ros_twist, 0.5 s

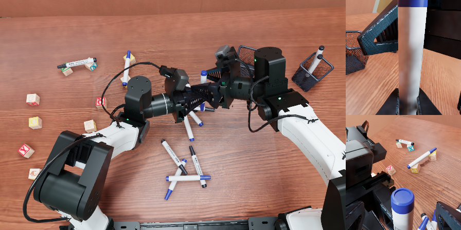R 368 -33 217, 36 85 -38, 78 -50 -39, 65. L 348 -34 177, 24 -96 -14, -87 -27 41, 13. Camera 29 32 896, 35 2 -94, -3 -100 -3

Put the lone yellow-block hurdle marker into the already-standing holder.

right_twist: {linear: {x: 0.000, y: 0.001, z: 0.000}, angular: {x: 0.00, y: -0.01, z: 0.00}}
right_gripper: {position: 0.066}
left_twist: {linear: {x: 0.000, y: 0.000, z: 0.000}, angular: {x: 0.00, y: 0.00, z: 0.00}}
left_gripper: {position: 0.000}
